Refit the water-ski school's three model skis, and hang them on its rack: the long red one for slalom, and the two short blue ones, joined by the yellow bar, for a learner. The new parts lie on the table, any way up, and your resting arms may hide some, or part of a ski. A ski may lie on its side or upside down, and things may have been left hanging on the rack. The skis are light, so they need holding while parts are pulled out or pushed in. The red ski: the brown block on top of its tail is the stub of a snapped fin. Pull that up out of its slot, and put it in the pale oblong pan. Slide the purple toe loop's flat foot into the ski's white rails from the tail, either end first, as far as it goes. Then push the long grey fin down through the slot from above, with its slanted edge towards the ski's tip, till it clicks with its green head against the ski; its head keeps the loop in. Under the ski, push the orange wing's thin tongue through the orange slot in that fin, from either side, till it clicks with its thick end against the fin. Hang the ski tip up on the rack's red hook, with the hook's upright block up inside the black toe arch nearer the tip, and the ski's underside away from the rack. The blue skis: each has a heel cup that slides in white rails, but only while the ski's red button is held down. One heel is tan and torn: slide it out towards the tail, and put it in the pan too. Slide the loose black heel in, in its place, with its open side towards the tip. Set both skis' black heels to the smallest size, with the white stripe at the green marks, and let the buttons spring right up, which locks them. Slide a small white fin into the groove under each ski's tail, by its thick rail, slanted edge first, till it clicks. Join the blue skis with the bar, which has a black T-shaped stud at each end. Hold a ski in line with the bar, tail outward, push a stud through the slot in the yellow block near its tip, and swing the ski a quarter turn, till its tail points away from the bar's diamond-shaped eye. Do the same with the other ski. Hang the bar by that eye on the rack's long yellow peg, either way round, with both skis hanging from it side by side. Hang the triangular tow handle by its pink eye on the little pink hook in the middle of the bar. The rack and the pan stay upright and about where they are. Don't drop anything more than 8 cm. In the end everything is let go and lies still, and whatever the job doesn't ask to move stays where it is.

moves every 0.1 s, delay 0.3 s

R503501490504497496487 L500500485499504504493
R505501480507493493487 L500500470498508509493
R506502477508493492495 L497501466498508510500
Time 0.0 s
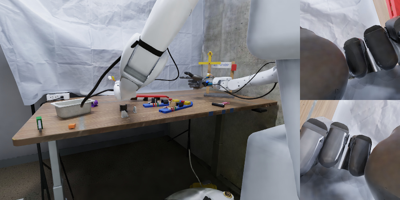C511 R556516535401502488510462408095e654494428 L471517496562485577438551560094e494492353

R507503477508493492489 L497501466498508510494
R507502475508492491488 L499501464498509510494
R506502477507493492495 L498501466498508510500
R506502476508493492489 L498501465498508510493
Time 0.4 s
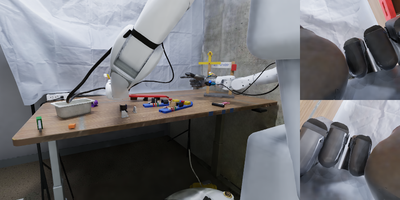C511 R558516528403512481514469406079e659493427 L471517486570493571439545565086e489489346

R507503475509492492488 L500501463498509511493
R507502477508492492495 L498501466498508510500
R507502477508493492489 L498501466497508510494
R507501475508492491488 L499501464497509510493
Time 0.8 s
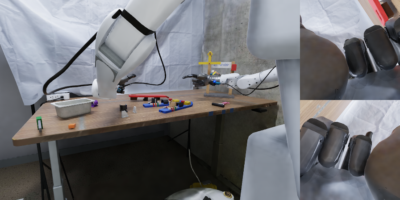C511 R560517519407526474521478405061e666490426 L471518473579505561442539571075e485484338

R506501477507493492495 L499500467498508510500
R507501478508493492489 L499501466498508510494
R507501475509492492488 L498502463497509510493
R507501478508493492495 L497502466497508510500
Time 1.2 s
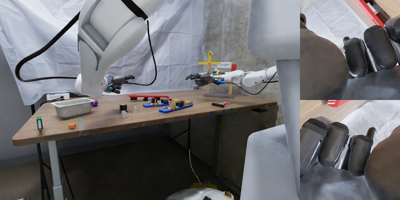C511 R562518510414539468529485405045e673486426 L471518459584518551446533577067e481477331

R506501477508493492489 L497502466498508510494
R507501476508492492488 L498502463498509510494
R506501477508492492495 L497503466497508510500
R506501477508493492490 L497502466497508510500
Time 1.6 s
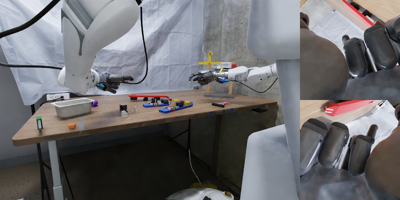C511 R565518501423553465537492407030e679481425 L471518446586531540451528583058e477470326

R506501475508492492489 L498501463497509511500
R507501477507493492500 L497502466498508510500
R507501477508493492500 L497502466498508510500
R507501475509492491500 L498502464497509510500
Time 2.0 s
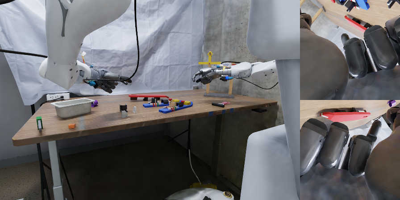C511 R567519492433565464546498411011e685475425 L471518433585544528458524588053e475463322

R506502476508492492500 L498501466497508509500
R506501476508492492500 L498501481498504505500e504500492
R506501476508493492500 L498501493e507509493
R505501477507493493500e509490492 L498498501
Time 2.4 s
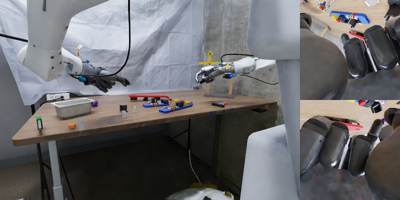C511 R569519483445576466555502416008e690467425 L470518419581556517466521592053e474457319

R503501485504496495500e504502490 L499497502
R502500489503497497492
R502499489504497497492
R503500488504497496500
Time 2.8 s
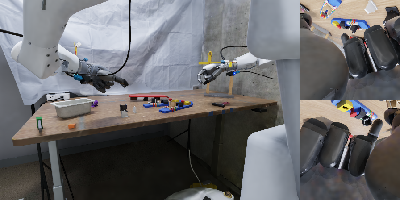C511 R571520475456585469563504422008e693462424 L469519416580559514468522592053e475458318

R503500490503497497500e502504491 Le504507498
R502500491502497497500e500508490 Le505507498
R501499492502498498500 L499498501
R501499493503498498500 L499498501
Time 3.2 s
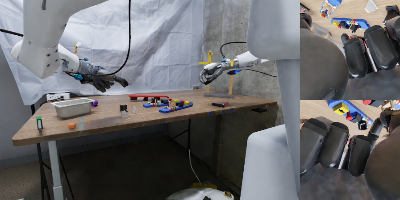C511 R572520471462588472566505425000e695461422 L470519416580559514468522592053e475458317

R501500493502498498500
R501500495e500504496
R500500498e499505496
hold
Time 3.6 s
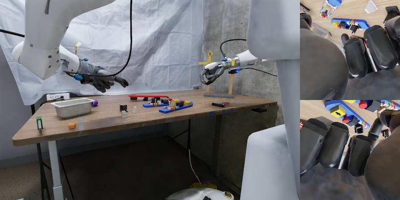C511 R573520468466590474569505427000e695462419 L470518416580559514468522592053e476459317

hold
hold
R491505502501499499500 L513505507500498502500
R481512505502499497500 L525509514501496504500
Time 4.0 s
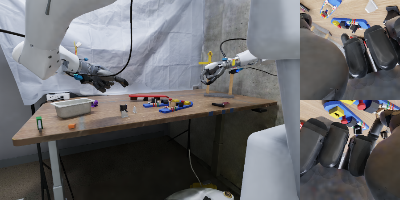C511 R573520467467591474569505428000e695463419 L470518416580559514468521592053e476459316

R475514507502499497500 L534510515501496504500
R481507505 L525506508500497503500
R482508506502500499500 L525506509501497503500
R480513507502500497500 L528509513501496504500
R475514506502499497500 L535510515501495504500
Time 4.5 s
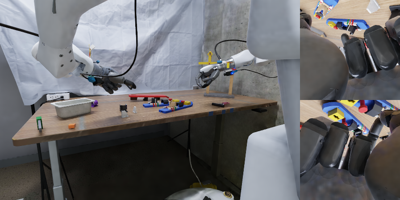C511 R567525468470592475570504429000e691468422 L478522421575563518462519591053e479458311

R481507506 L525505510501497502500
R482508506501500498500 L525506510501497502500
R480513508502500497500 L528510514500496504500
R475514507502499497500 L538512515500496503500
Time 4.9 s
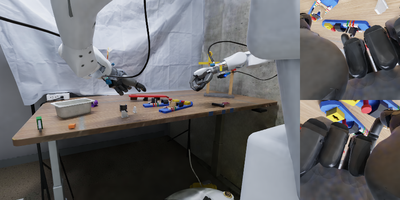C511 R559530470474594478571503430000e685474426 L488525426570567523456515588053e483459306

R482509505 L528507509501497501500
R482509505501500498500 L527508509501497502500
R479513507502500497500 L529511513500496504500
R475514506502499497500 L538511516500496503500
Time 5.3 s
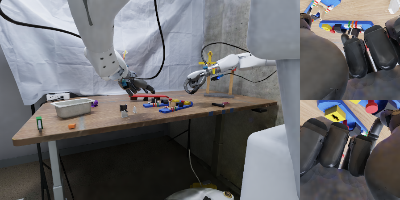C511 R552534472478595480572502430000e677480429 L497529432565571528450512586053e486461304

R482509505 L528505512501497501500
R491503503 L528505512501497502500
R498501502 L529509515501496504500
L537509516501496503500
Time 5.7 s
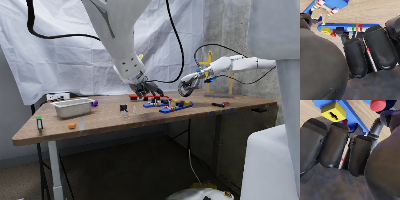C511 R544539474482597482572501431000e670484431 L507533437559574532445508583053e490465303

L529506511
L525505510501498501500
L519506510501497502500
L521505508501498501500
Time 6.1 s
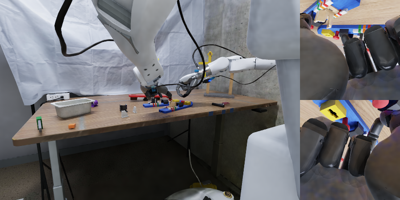C511 R543540475482597482572501431000e668485432 L517536442552577535440504580053e494472305

L518504507
L514503505500499501500
L511503504
L511503503500499500500
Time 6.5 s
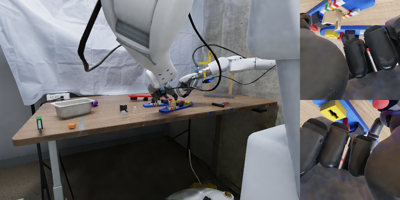C511 R543540475482597482572501431000e668485432 L523538446549579538437501578053e497477307

L510503503
L509503503500499500500
L509503503
L507502502
